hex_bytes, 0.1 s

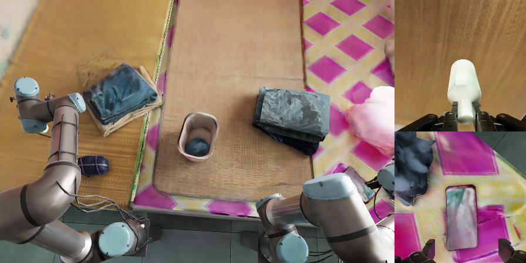R 772 1114 189, 0 100 0, -81 0 -58, 87. L -760 1063 443, -49 87 -6, 11 -1 -99, 23. Camera 1253, 0 94 34, 100 0 0

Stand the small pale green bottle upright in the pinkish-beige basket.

8008008008008008000007FF7FC809800800800FFE
